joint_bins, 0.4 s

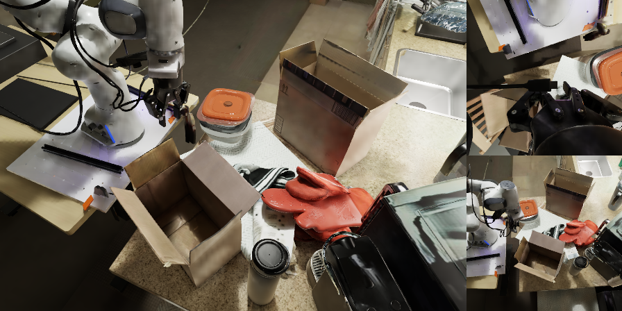R joints 10 -54 -17 -174 -25 118 31, 246 -50 261, -5 -15 -99, 29 94 -16, 49. Camera 652 -551 845, -25 59 -77, 92 39 0

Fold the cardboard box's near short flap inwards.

106 130 100 133 116 134 106 142
